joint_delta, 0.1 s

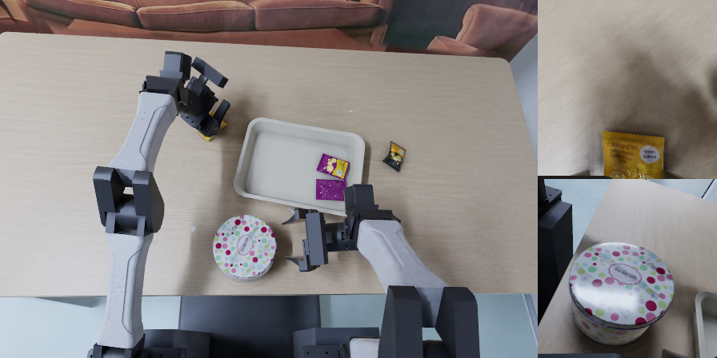R joints -2 89 42 -40 -63 -103, 249 -97 56, 5 89 -45, 97 7 24, 71. L joints -7 155 145 -53 20 31, 576 111 18, 38 -40 -84, -68 -73 4, 74. Camera 51 -35 838, 41 -2 -91, -1 -100 2

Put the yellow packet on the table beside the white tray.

R500500500500500500501 L505493495507492507500
